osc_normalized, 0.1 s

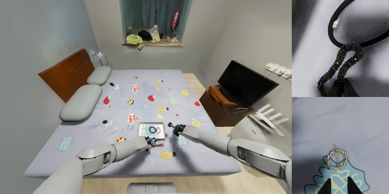R 575 -258 98, 36 -3 -93, 73 -60 31, 18. L 448 49 16, 12 -1 -99, -87 -49 -10, 7. Base. Camera 155 62 1022, 71 0 -70, 0 -100 0

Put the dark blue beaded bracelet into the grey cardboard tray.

[0.000, 0.000, 0.000, 0.000, 0.000, 0.000, 0.57, -0.002, 0.000, 0.006, 0.000, 0.000, 0.000, 0.94, 0.000, 0.000, 0.000]
